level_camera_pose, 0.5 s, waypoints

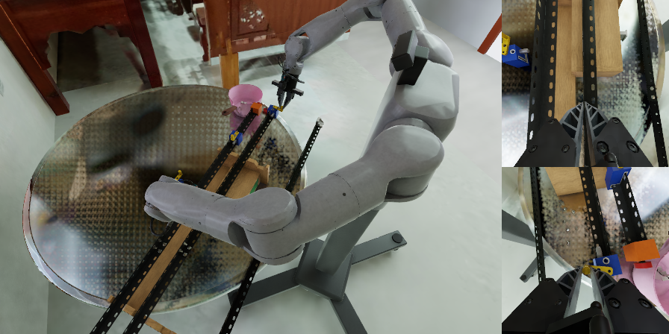R 134 797 964, -21 94 -28, -81 0 59, 11. L -172 833 437, 13 95 28, 90 0 -43, 2. Camera 940, 0 78 62, 100 0 0
R533699491479594472419500559011 L457708359513595528590500457002

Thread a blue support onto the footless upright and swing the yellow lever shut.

R527699478478594472420499560000 L457708359513595528590500457000
